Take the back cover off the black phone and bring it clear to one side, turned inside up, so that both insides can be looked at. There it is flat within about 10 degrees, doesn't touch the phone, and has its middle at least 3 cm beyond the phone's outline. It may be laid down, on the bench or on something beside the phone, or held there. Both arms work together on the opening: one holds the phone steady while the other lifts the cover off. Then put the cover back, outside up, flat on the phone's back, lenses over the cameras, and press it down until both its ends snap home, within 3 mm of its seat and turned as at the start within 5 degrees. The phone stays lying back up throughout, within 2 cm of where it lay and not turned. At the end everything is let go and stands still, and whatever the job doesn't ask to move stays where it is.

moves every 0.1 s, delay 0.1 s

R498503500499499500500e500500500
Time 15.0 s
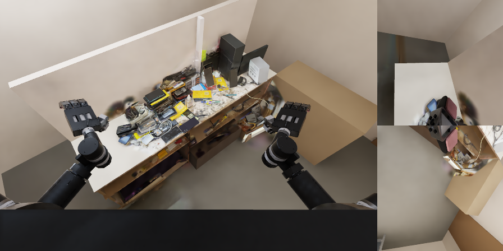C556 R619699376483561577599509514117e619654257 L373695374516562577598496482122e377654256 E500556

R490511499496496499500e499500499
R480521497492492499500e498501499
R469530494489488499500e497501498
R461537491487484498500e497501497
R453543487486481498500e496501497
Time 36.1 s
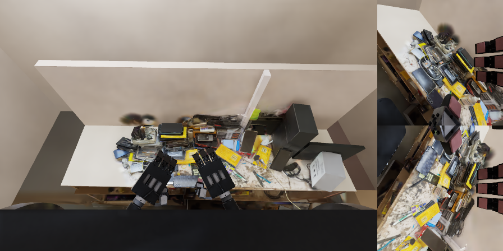C556 R515718321412540527532507594084e599656221 L469717316575562522523506403084e378658223 E500556

R500518500e500518500 L500517501e500518500
R500518500e500518500 L500518500e500518500
R500518500e500518500 L500518500e500518500
R500518500e500518500 L500518500e500518500
R500518500e500518500 L500518500e500518500
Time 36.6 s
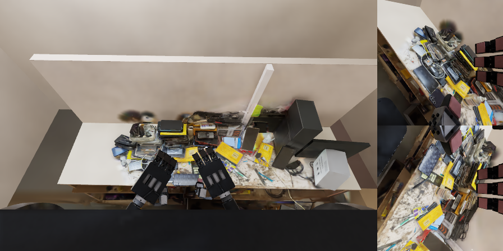C556 R515718321412540527532507595084e599656221 L469716316575562522523506403084e378658223 E500556

R500518500e500517500 L500518500e500517500
R500518500e500517500 L500518500e500517500
R500518500e500518500 L500517500e500518500
R500518500e500518500 L500517500e500518500
R500517500e500518500 L500518500e500518500
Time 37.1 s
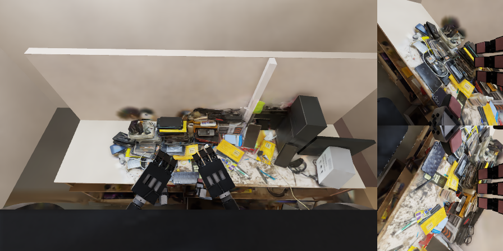C556 R515718321412540527532507595084e599656221 L469716316575562522523506403084e378658223 E500556

R500517500e500518500 L500518500e500518500
R500518500e500518500 L500518500e500518500
R500518500e500518500 L500518500e500518500
R500518500e500518500 L500518500e500518500
R500518500e500517500 L500518500e500518500
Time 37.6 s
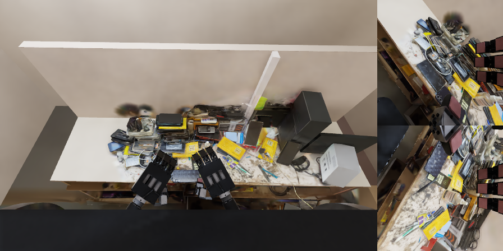C556 R515718321412540527532507595084e599656221 L469716316575562522523506403084e378658223 E500556

R500518500e500517500 L500518500e500517500
R500518500e500518500 L500517500e500518500
R500518500e500518500 L500517500e500518500
R500518500e500518500 L500518500e500518500
R500518500e500518500 L500518500e500518500
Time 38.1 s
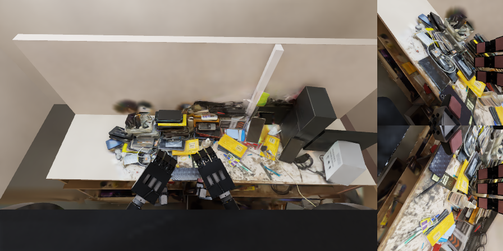C556 R515718321412540527532507595084e599656221 L469716316575562522523506403084e378658223 E500556

R500518500e500518500 L500518500e500518500
R500517500e500517500 L500518500e500517500
R500517500e500517500 L500518500e500517500
R500518500e500518500 L500518500e500518500
R500518500e500518500 L500518500e500518500
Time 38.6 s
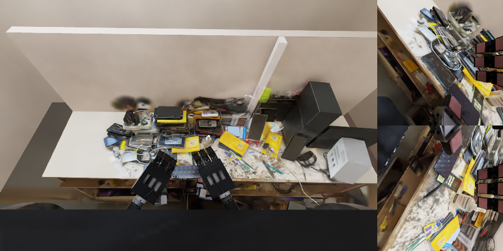C556 R515718321412540527532507595084e599656221 L469717316575562522523506403084e378658223 E500556

R500518500e500518500 L500517500e500518500
R500518500e500518500 L500517500e500518500
R500512500e500512500 L500512500e500512500
R500506500e500506500 L500506500e500506500
R500502500e500503500 L500503500e500503500
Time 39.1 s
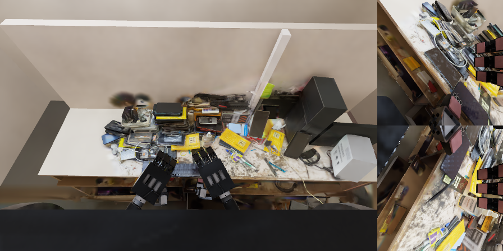C556 R515718321412540527532507594084e599657221 L468717316575562522523506403084e378658223 E500556

R500502500e501504499 L501502500e500504500
R500503500e501505498 L501502500e499505500
R500503500e501506498 L500502500e499506499
R500504500e501505499 L499504500e500505500
R500503500e500503499 L500503500e500503500
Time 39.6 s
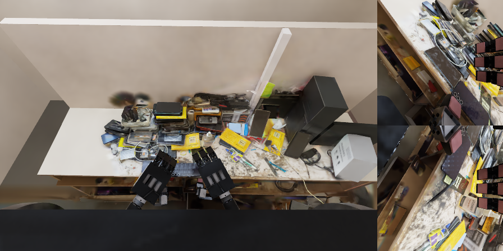C556 R515718321412540527532507594084e599656221 L469717316575562522523506403084e378658223 E500556

R500502500e500504499 L500503500e500504500
R500502500e501505498 L500503500e499505500
R500503500e501506498 L500503500e499506499
R501504500e501505499 L500503501e500505500
R500503500e500504499 L500503500e500504500
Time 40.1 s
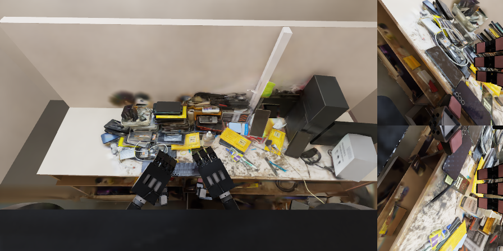C556 R515718321412540527532507594084e599656221 L469717316575562522523506403084e378658223 E500556

R500503500e500504499 L500503500e500504500
R500503500e501505498 L500502500e499505499
R500503500e501506497 L501502500e499506499
R500504500e501505499 L500504500e500505500
R500503500e501504499 L500503500e500504500
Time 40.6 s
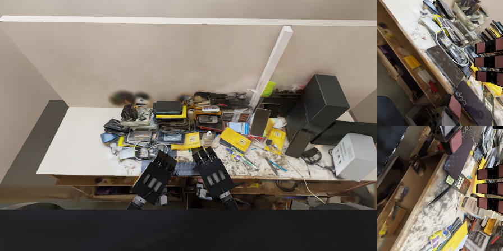C556 R515718321412540527532507594084e599656221 L469717316575562522523506403084e378658223 E500556

R500502500e501505498 L500503500e499505500
R500502500e501506498 L500503500e499506499
R500503500e500503499 L500503501e500503500
Re500501500 Le500501500
Re501501500 Le500501500
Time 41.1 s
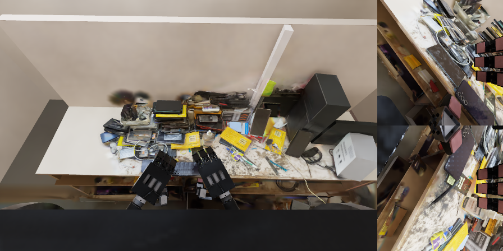C556 R515718321412540527532507595084e599656221 L469717316575562522523506403084e378658223 E500556

Re501501499 Le499501500
Re500501499 Le499501500
hold
hold
hold
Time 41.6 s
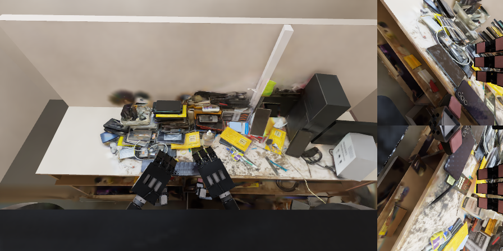C556 R515718321412540527532507594084e599656222 L469717316575562522523506403084e379658223 E500556

hold
R499503502500500500475 L502502502500500500475
R497505503500500500475 L504503504500500500475
R495508506499499499500 L508506508
R493511508 L511509511500500499500e523502502
R493512509500499499500 L515511515501499498500e531501504
R492513508 L516514516
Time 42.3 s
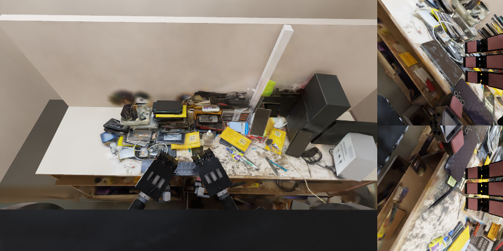C556 R513722324412541525531508595059e596656226 L473720320576561522524506403059e385658226 E500556

R494511506500499499500 L516512516
R496508504 L513512513500500499500
R499505502 L509510508e526498503
R499503501 L506508506e524497497
R500502500 L502507501
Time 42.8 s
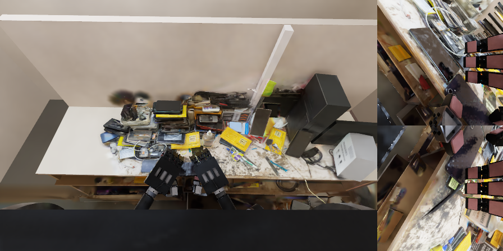C556 R511727326413542525530507595059e592656232 L479726327577560523524506403059e398658231 E500556

L501503501
hold
Le505499497
Le505499496
hold
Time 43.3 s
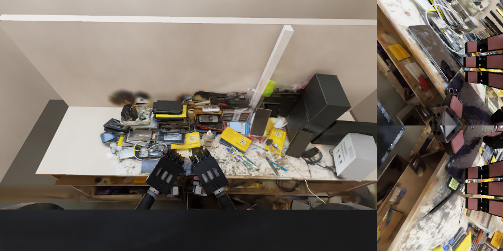C556 R511727326413542525530507595059e591656233 L479727327577560523524506403059e402657231 E500556

hold
hold
hold
hold
hold
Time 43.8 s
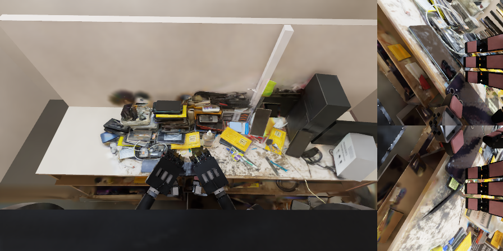C556 R511727326413542524530507595059e591656233 L479727327576560523524506403059e402657230 E500556

hold
R500502500 L500502499
R500503500 L500502499
R500500500 L500500500
R500500500
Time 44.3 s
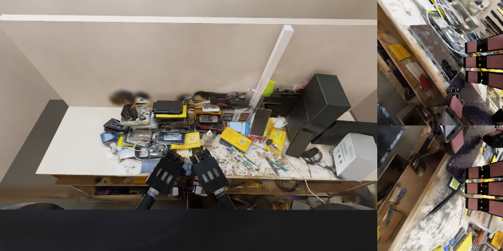C556 R511727326413542525530507595059e591656233 L479728327576560523524506403059e403657230 E500556

hold
hold
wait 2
R500498500 L500499500
R500496500 L500497500
R498498502500501500526 L499497499500500500526
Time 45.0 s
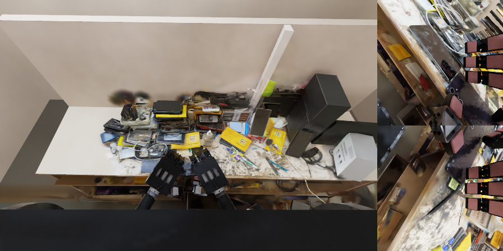C556 R511726326413542524530507595059e591656233 L479727327577560523524506403059e403657230 E500556

R495500505501501500526 L497498499500500500526e503499490
R495500503501500500508 L498500500499500500508e507499490
R498501501 L498502500
R500504500 L500503500
R500506500 L500505500
